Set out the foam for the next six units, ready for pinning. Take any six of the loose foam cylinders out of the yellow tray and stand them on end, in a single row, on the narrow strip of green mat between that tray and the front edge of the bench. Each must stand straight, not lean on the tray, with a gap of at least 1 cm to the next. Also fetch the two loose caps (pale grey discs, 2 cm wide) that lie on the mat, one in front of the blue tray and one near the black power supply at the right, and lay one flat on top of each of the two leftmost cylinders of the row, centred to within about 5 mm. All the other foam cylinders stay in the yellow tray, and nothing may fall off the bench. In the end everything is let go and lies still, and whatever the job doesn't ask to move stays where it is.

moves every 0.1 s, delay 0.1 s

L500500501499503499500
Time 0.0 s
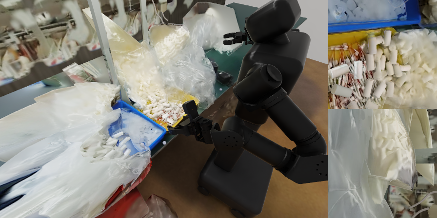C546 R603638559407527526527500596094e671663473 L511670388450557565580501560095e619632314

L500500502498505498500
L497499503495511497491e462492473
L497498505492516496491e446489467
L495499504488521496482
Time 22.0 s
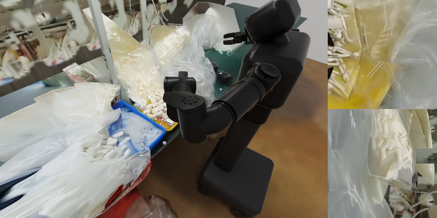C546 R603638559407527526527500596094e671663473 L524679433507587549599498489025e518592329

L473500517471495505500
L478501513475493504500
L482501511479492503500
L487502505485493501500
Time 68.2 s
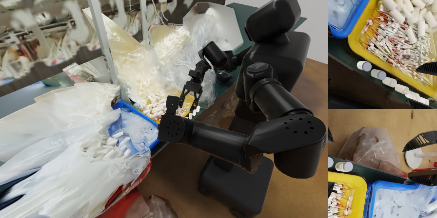C546 R527665404466570437412500548049e603645489 L509666372511582556598500480048e568581294

hold
hold
hold
hold
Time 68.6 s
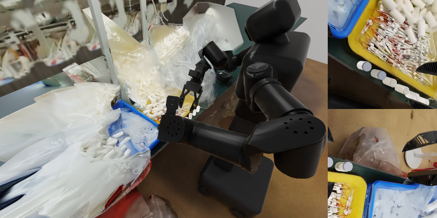C546 R527665404466569437412500548049e603645489 L509666372511582556598500480048e568581294

hold
hold
hold
hold
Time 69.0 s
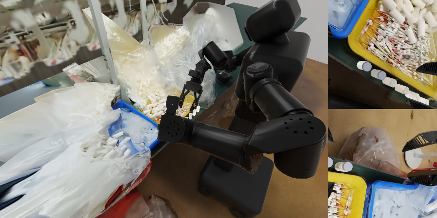C546 R527665404466569437412500548049e603645489 L509666372511582556598500480048e568581294

done
